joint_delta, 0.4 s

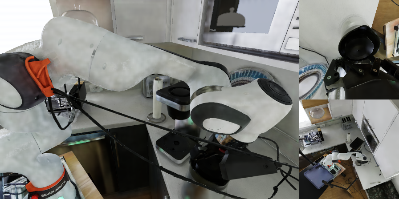R joints -81 20 32 -97 11 105 -110, 427 -434 174, 16 33 -93, -83 56 5, 86. Camera 26 -571 601, 61 66 -44, 72 -69 -2

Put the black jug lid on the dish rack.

R478450508472538499470461
